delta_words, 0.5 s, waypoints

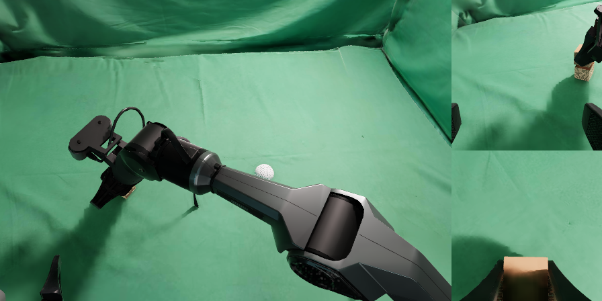R -208 539 319, -48 83 29, 51 0 86, 29. L -297 463 126, -14 28 95, 98 20 9, 100. Camera 594, 0 82 58, 100 0 0

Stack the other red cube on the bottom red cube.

R right 1 down 4 near 1 tipaway 0 close 7 L right 0
